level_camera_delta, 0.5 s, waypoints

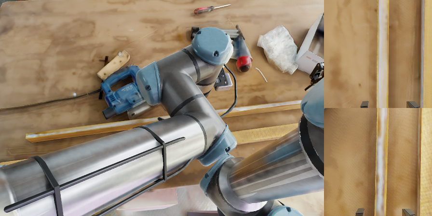R 544 654 356, 0 100 -1, 16 -1 -99, 46. L 117 654 290, 0 100 -1, 16 -1 -99, 46. Camera 755, 5 91 41, 100 -6 0

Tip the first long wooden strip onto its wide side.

R500520501501500500501 L503520503501500500501
